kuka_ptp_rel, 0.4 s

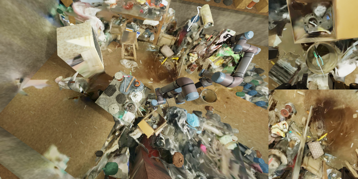R joints 46 -126 110 -94 -71 -41, 371 -361 427, 47 0 -88, -1 100 -1, 88. L joints 173 -78 139 -152 -87 68, -101 699 -23, -4 1 -100, -28 96 2, 40. Camera -179 987 1449, 27 -9 -96, -30 -95 0

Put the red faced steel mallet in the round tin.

L: PTP_REL {A1 -17.27, A2 -7.69, A3 -10.31, A4 23.98, A5 9.13, A6 -6.94}
